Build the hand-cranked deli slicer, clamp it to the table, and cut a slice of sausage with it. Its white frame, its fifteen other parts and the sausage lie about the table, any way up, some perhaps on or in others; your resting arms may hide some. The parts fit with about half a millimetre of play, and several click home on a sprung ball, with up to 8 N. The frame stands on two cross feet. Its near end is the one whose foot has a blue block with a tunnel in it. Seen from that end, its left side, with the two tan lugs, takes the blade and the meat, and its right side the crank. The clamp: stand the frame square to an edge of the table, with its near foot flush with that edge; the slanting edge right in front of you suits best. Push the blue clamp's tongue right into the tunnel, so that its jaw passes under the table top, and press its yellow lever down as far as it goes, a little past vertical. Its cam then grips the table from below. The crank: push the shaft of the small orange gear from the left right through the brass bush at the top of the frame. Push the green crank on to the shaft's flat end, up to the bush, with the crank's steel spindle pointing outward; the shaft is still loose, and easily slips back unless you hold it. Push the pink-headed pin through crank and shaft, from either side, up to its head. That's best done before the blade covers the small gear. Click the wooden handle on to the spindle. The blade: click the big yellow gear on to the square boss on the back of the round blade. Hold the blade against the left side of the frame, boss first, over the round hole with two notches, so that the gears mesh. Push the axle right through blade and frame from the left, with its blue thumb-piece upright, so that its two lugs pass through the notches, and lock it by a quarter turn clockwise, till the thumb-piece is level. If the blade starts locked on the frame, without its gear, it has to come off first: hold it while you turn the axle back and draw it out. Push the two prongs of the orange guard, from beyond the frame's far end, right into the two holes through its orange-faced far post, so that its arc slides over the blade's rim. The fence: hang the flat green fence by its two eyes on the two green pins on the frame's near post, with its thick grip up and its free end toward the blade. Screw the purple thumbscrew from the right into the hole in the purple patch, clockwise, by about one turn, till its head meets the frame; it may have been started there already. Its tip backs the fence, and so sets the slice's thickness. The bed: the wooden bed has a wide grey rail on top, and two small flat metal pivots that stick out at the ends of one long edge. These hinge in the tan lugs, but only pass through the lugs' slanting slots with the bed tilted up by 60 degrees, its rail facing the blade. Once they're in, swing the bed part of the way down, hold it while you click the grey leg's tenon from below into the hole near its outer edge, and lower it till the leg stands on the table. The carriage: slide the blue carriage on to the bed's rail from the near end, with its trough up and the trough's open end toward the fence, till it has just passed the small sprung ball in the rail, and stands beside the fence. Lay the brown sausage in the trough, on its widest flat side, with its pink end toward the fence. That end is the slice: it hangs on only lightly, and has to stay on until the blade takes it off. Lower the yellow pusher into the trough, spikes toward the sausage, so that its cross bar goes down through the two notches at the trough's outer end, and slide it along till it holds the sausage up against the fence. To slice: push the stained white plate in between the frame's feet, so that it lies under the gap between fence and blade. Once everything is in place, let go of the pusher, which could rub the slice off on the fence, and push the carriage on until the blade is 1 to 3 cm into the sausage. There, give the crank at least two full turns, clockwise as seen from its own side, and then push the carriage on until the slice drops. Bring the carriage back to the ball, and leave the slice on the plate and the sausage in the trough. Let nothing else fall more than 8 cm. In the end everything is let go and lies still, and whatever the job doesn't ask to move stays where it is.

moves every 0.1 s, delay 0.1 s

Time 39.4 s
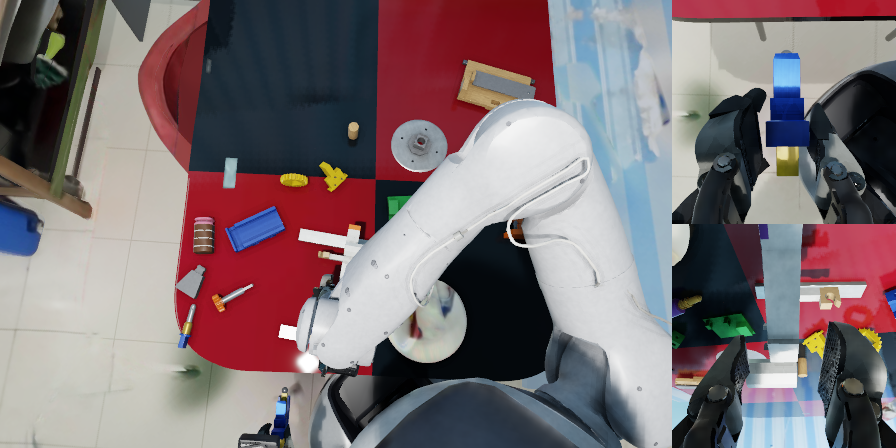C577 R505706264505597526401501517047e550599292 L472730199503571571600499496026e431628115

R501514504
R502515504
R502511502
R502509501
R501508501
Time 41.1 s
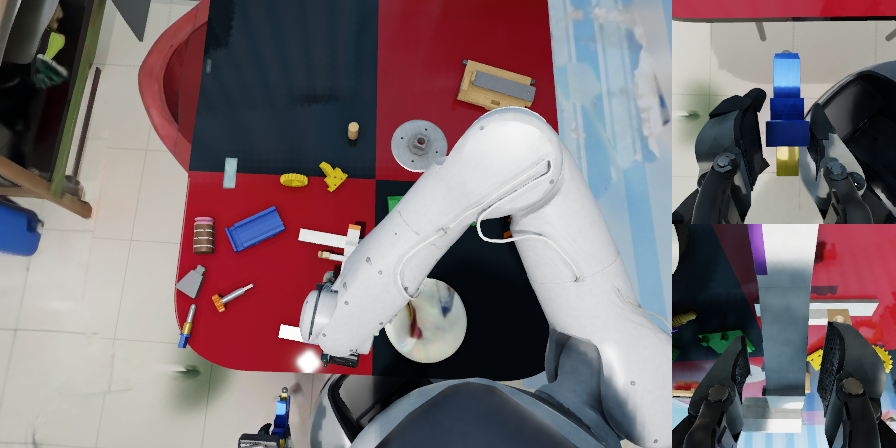C577 R506715267505597525401501517033e548605293 L472730199503571571600499496026e431628115

R500501500500500500467
R501500500500500500475
R501500500500500500475
R500500500500500500475
hold
R501500500
R501501500
R500500500
R503498489500496500490
R505497480500493500490
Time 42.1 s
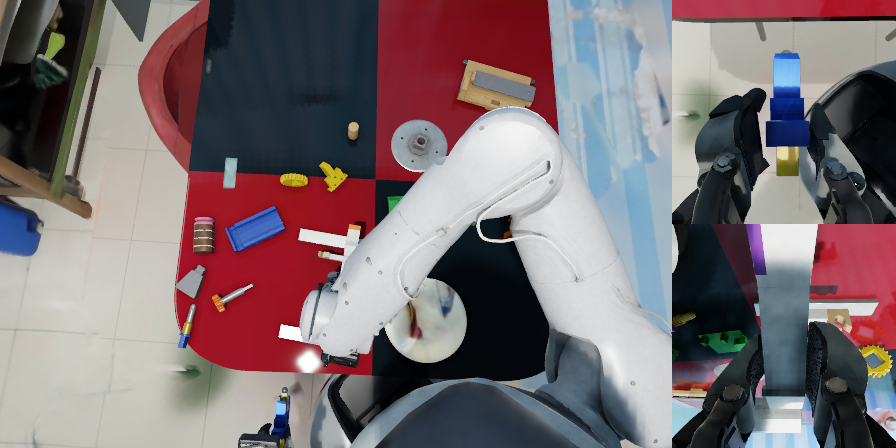C577 R506715267505596526401501516027e548605293 L472730199503571571600499496026e431628115

R504496481500493500490
R502496485500494500490
R500497487501495501490
R500497487501494501490
R499497489500495501490
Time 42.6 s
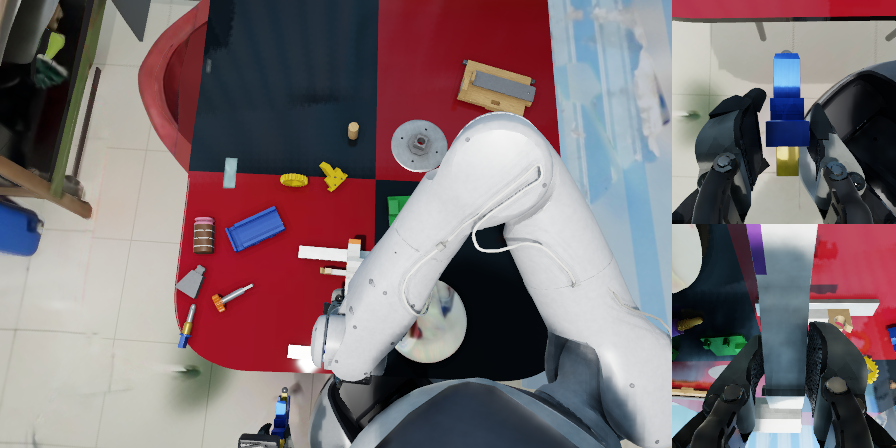C577 R508715258503596526400502506027e545605291 L472730199503571571600499496026e431628115

R499497491500496501490
R498498493500497501490
R498499494501497501490
R498499494
R499500493500497501490
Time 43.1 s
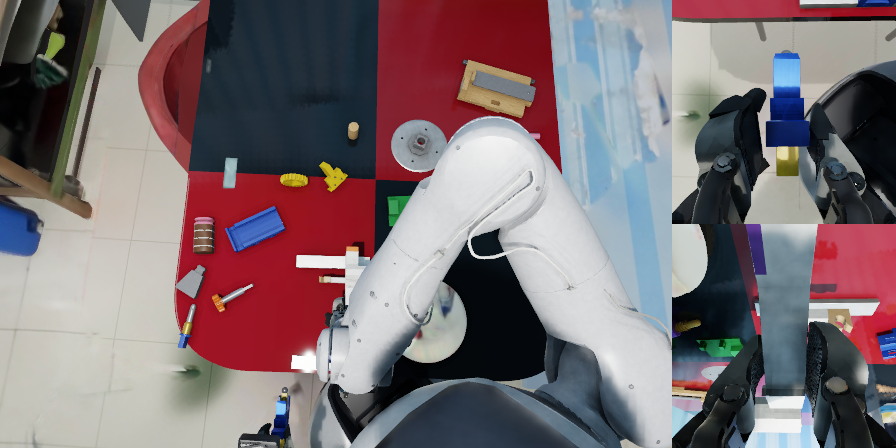C577 R509715255502596527400501501027e543605290 L472730199503571571600499496026e431628115

R500500493500497500490
R500500495
R501500496
R501500497
R501500497
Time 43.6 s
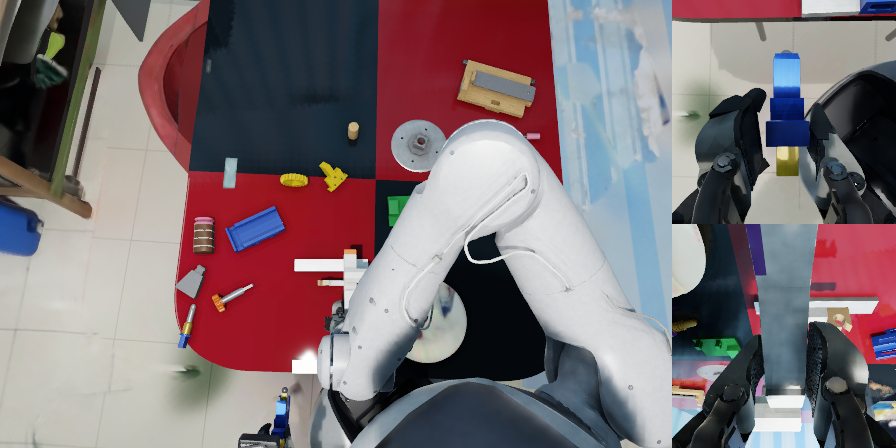C577 R509715254501596527400501499027e542605289 L472730199503571571600499496026e431628115

R501500497
R501500497
R501500497
R501500498
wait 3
R500500499499502500490
R499500499499504500490
R498500500500503501490
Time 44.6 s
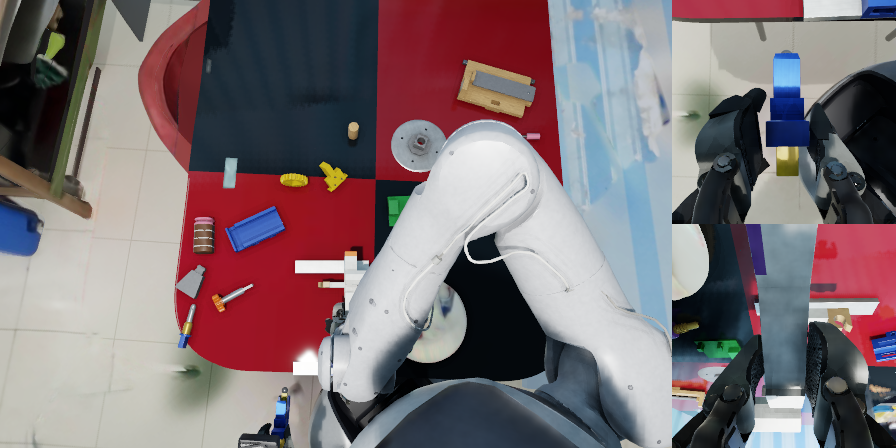C577 R509715252502597526400502501027e542606289 L472730199503571571600499496026e431628115

R498500502
R498500502
R498500502
R498500502
R498500502
R498500502
R498500502
R498500504500501500490
R498500505500502500490
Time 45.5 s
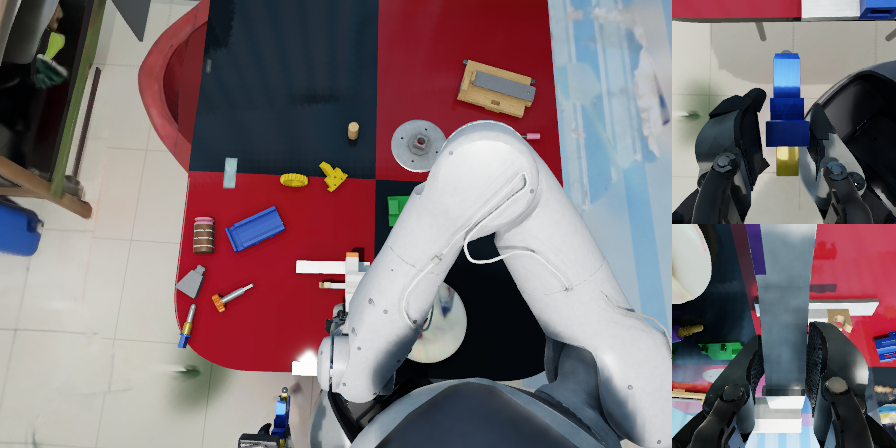C577 R509715252502597526400501501027e542606289 L472730199503571571600499496026e431628115

R498500505
R498500505
R499500504
R499500504
R499500504
R499500504
R499500504
R499500504
R499500504501501501520
R499500504501501501520
R500500503501500500517
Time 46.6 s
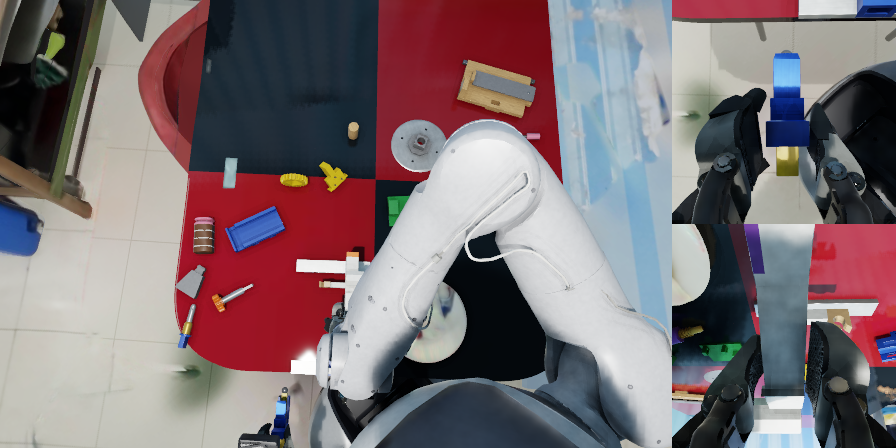C577 R508715253501597525400501503042e542606289 L472730199503571571600499496026e431628116

hold
hold
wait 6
R499485498 L510505508
R499470495 L521509515
R497462493 L529511517
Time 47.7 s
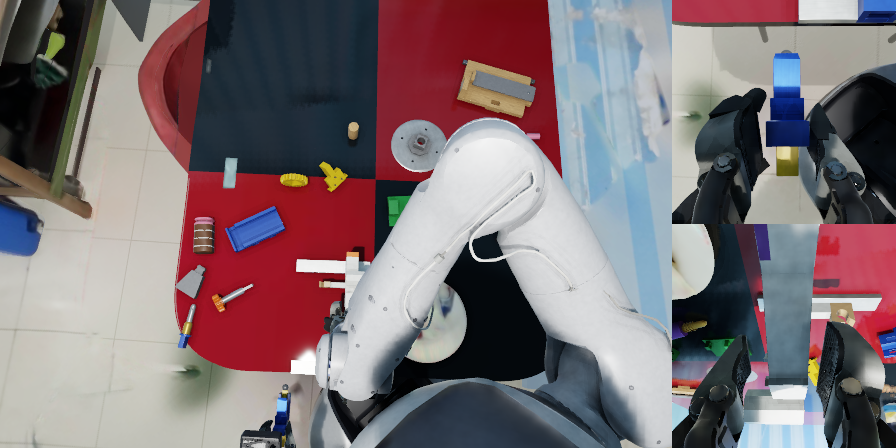C577 R509710252503597526400502503046e544603290 L476731202502570571600500497026e429633120

R498471510 L530513510
R499480527 L532513504
R502484534 L532513501
R503487535 L526509504e508528508
R503489535 L520505507e509522502
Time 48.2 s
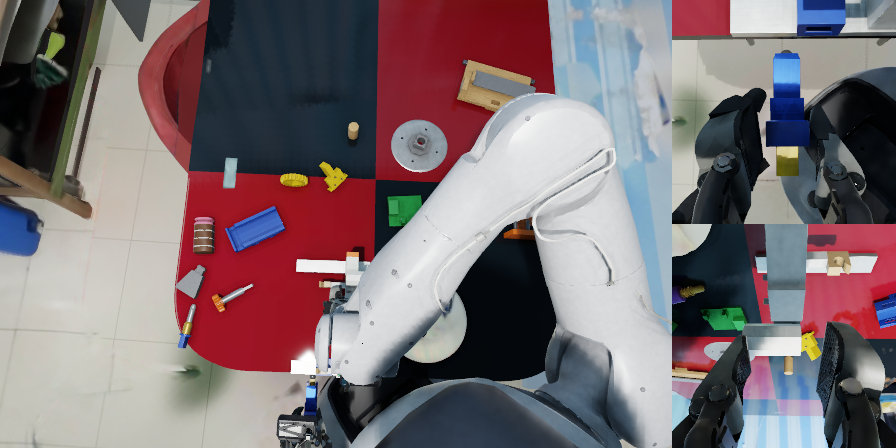C577 R509699263502597526400502502046e555596293 L490737206504571571600499495026e427648133

R503490533 L514504508
R501493523 L510502505
R501494518 L503501502
R501495517 Le505502490
R501495518 Le506502487
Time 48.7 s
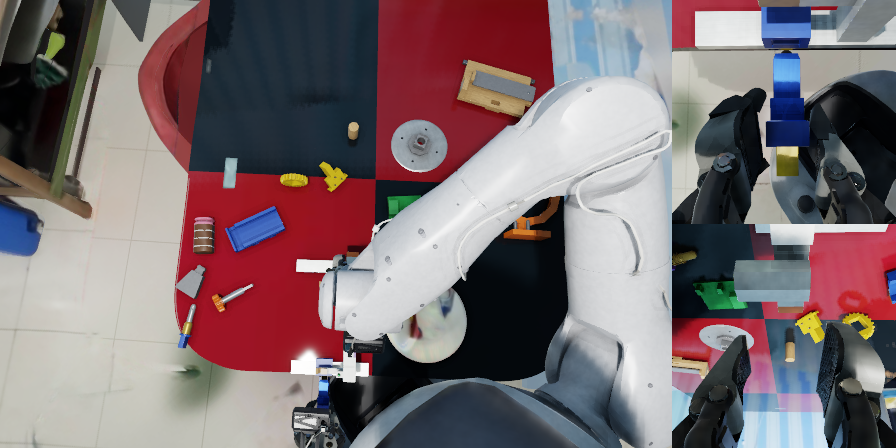C577 R511696275502597526400502502046e566595296 L494737209504570571600499495026e429654134

R501496514 L498502498
R500496511 L499502498
R500497509 L499501499
R500497508e504494498
R500498507e503492497 Le505501489
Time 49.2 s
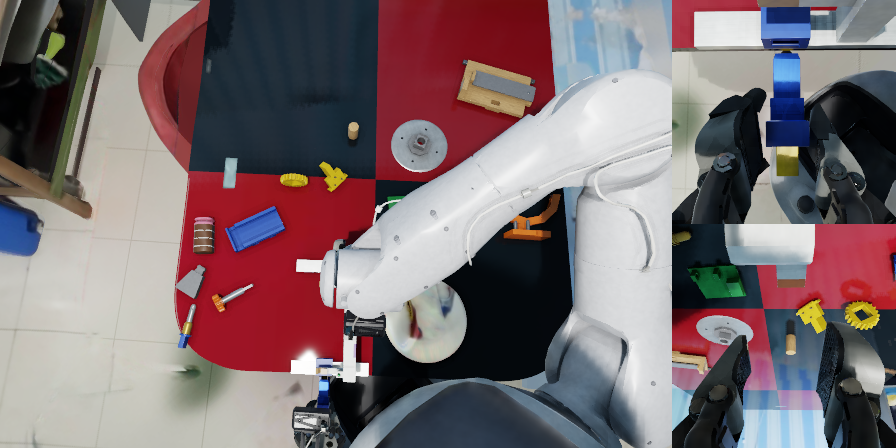C577 R511695280502597525400501503046e571595297 L494737208504571571600499496026e431655131

R500497507 Le507501487
R500498506 L498502498
R500498506 L499501498
R500499504 L499501499
Re500496498
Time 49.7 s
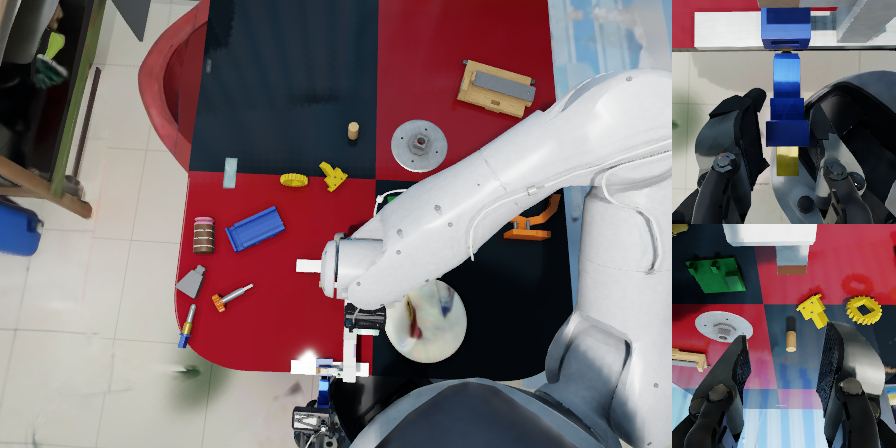C577 R511694283502597526400501503046e572594297 L494737208504571571600499496026e432655129

Re500496498
hold
hold
hold
L499501502
L500502505500500501490
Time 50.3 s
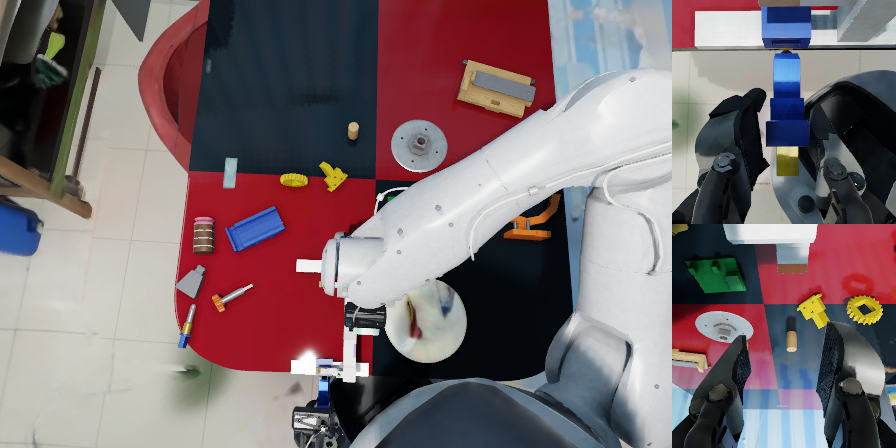C577 R511694283502597526400501503046e572593297 L494738208503571571600499496026e432655129

L500501506
L500500506
L499500507e505503494
L500500508e506504493
L499500504
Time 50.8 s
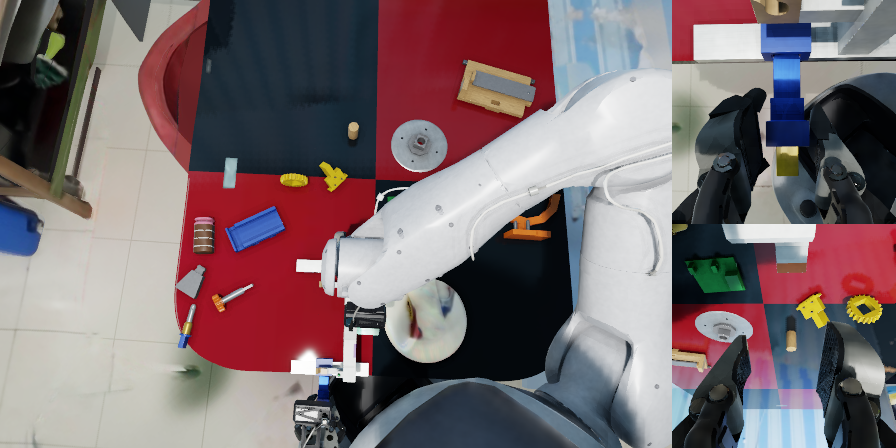C577 R511694283502597526400501503046e572593297 L494738212503571571600500496026e433657129

L500500500
L500500500
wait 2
L500500501
L500499503
L500499506
L500500508
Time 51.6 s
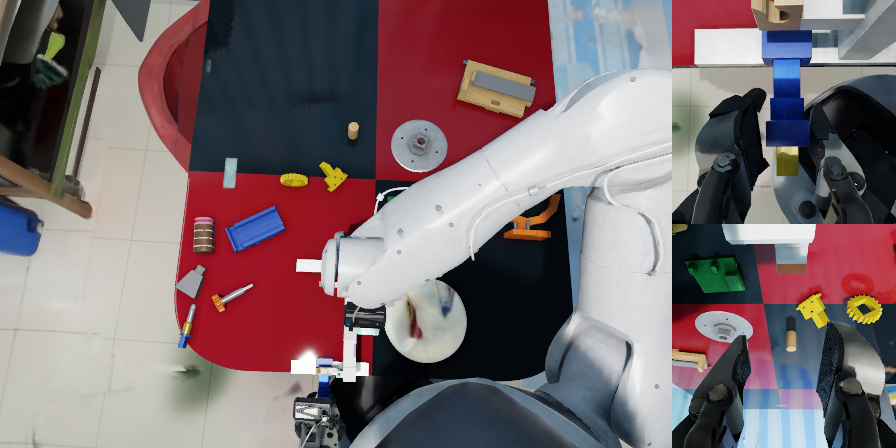C577 R511694283502597526400501503046e572593297 L494738213503571570600500496026e434658128

L500500507e505504494
L500500507e506504492
L500500506
L500500506
L500500506
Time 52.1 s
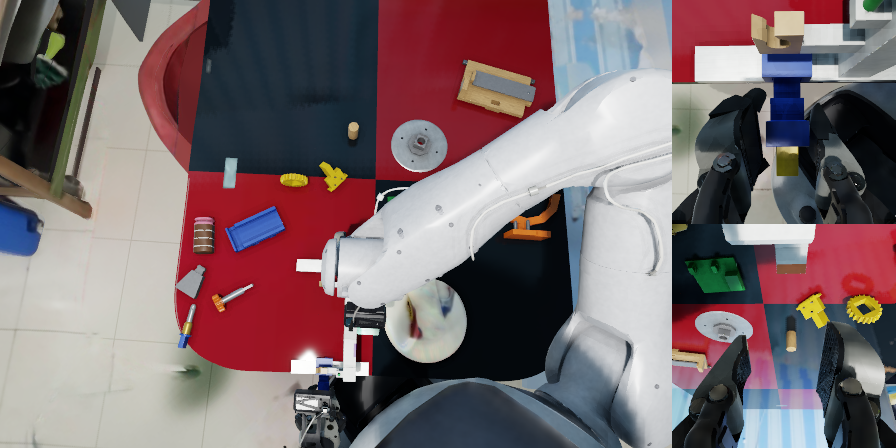C577 R511694283502597526400501503046e572593297 L494738216503571571600500496026e436660128

L500500507
L500500507e505503496
L500500506e506503493
L500500504
L500500504
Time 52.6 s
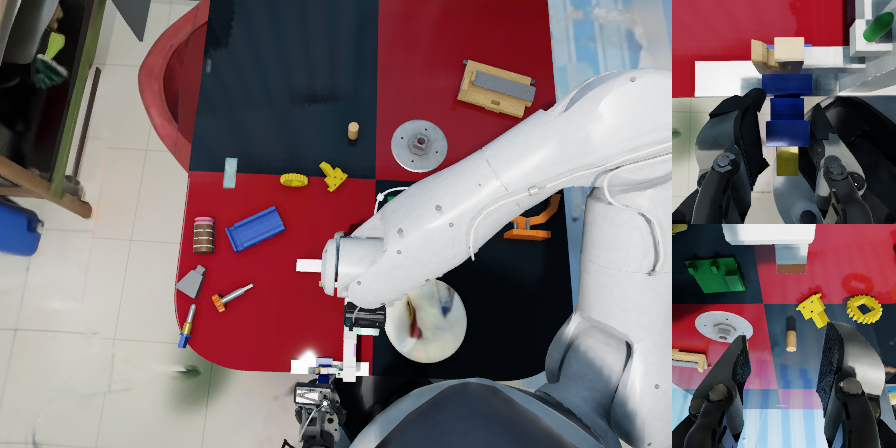C577 R511694283502597526400501503046e572593297 L494738219503571571600500496026e437661127

L500500505
L500500503
L500500502e502501497
hold
hold
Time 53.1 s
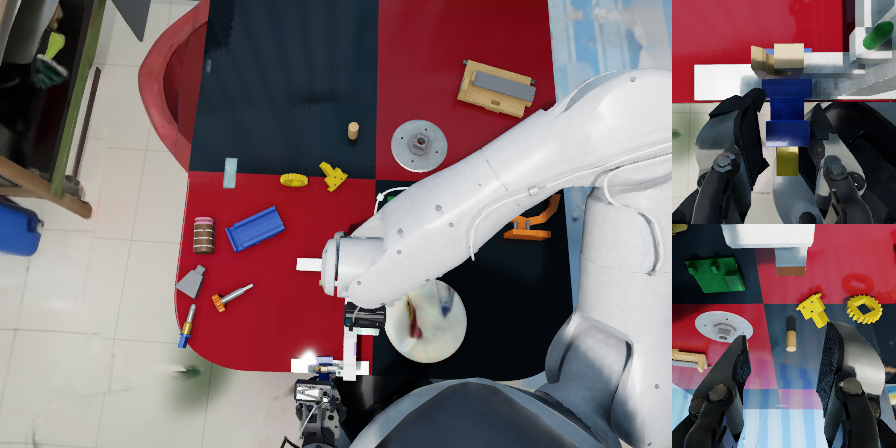C577 R511694283502597526400501503046e572593297 L494738220503571571600500496026e438662127

L499500501500500499516
L499500501500500500516
L499500500501500500514
hold
L500501498
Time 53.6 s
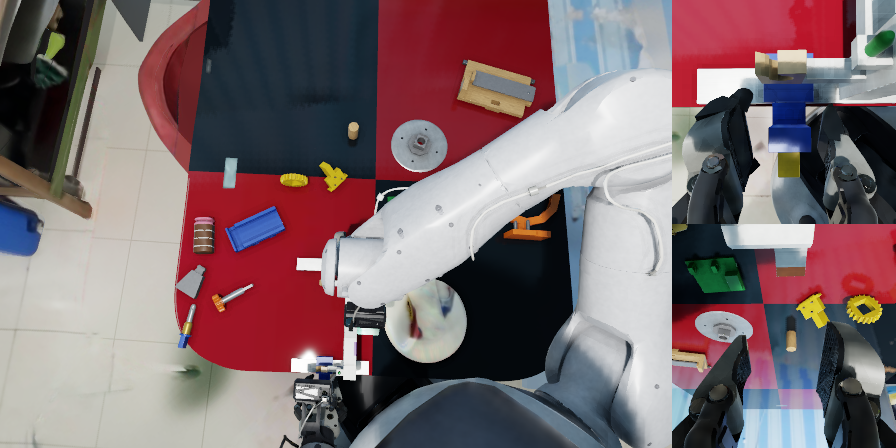C577 R511694283502597526400501503046e572593297 L494737220503570571600499496041e438661126

hold
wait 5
L499494486500500498500
L497488473501499496500
L496488466501499496500
L495500466502498491490
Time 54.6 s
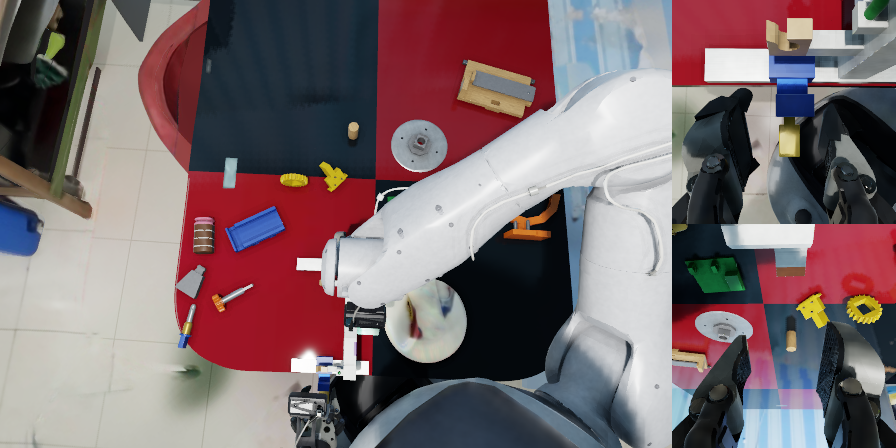C577 R511694283502597526400501503046e572593297 L493733212506568573600495497041e437655121

L493512466503497487490
L490513477501497493494
L494509487499497492495
L499504493499496487500
L496506493498495486491
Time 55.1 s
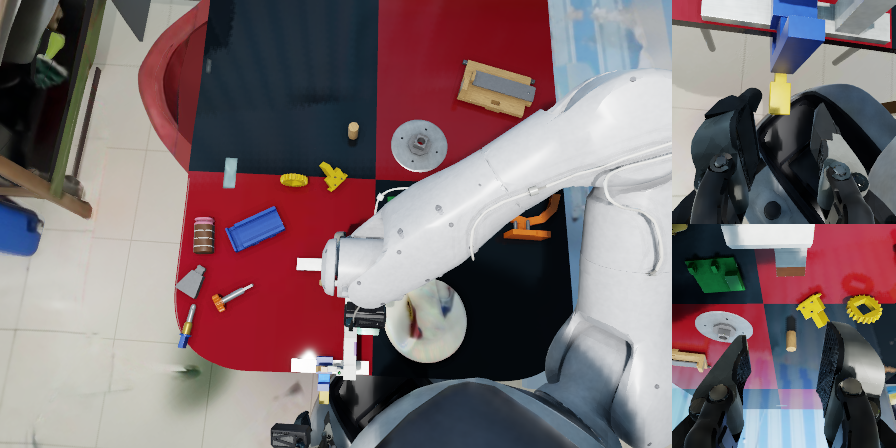C577 R511694283502597526400501503046e572593297 L492737203516564575596473502028e436646115

L497505496498495486493
L497504500498492486500
L498502503498490486500
L500501505498491488490
L501502506498493490490
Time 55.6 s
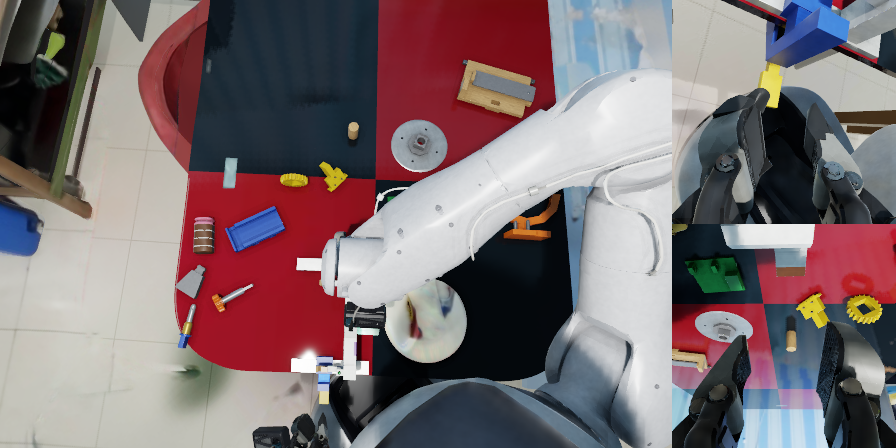C577 R511694283502597526400501503046e572593297 L491738203522561576585450516018e436645115

L503508508499492488491
L504512509499490487500e509517499
L503510505499493492500e508513498
L503509503499496494500
L503509503500497494500
